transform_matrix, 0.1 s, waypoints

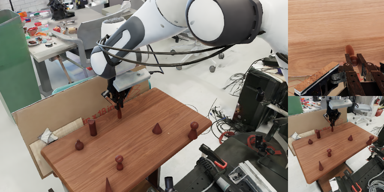R 680 24 88, 2 0 -100, 1 100 0, 17. Camera 25 443 713, 61 -51 -60, -64 -77 0
matrix: -1.000 0.007 0.016 0.680 0.007 1.000 0.002 0.024 -0.016 0.003 -1.000 0.088; gripper: 0.017

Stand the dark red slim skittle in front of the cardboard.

matrix: -1.000 0.011 -0.003 0.691 0.011 1.000 -0.005 0.019 0.003 -0.005 -1.000 0.078; gripper: 0.000
